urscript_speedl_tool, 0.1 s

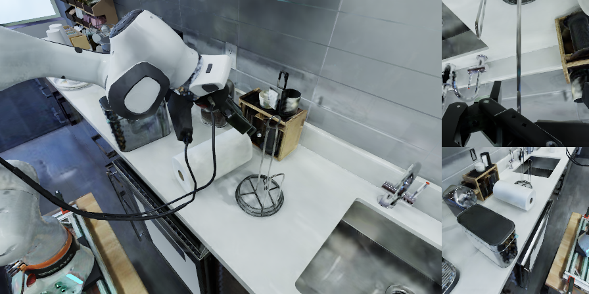R 64 366 494, 63 74 23, -32 -1 95, 88. Camera 698, 0 68 74, 100 0 0

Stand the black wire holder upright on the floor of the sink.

speedl(in_tool([-0.019, -0.015, 0.020, 0.00, -0.06, 0.01]), a=5)
rq_move(0)
